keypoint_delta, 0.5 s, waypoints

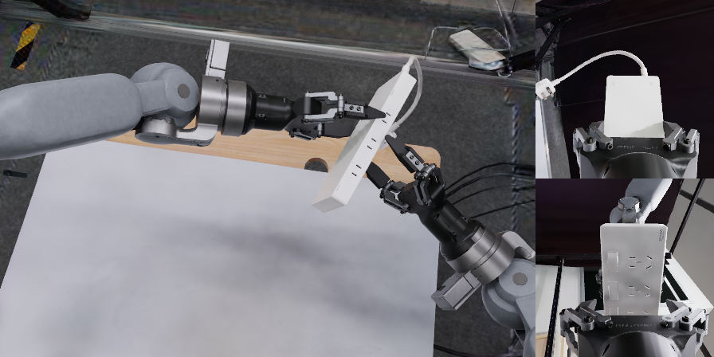R 144 780 381, -70 -28 66, 20 -96 -19, 102. L 145 772 414, 98 21 0, 21 -96 -20, 86. Camera 1130, 0 92 39, 100 0 0

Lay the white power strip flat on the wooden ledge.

R494498506500499500499500497 L500500500492539509509461493
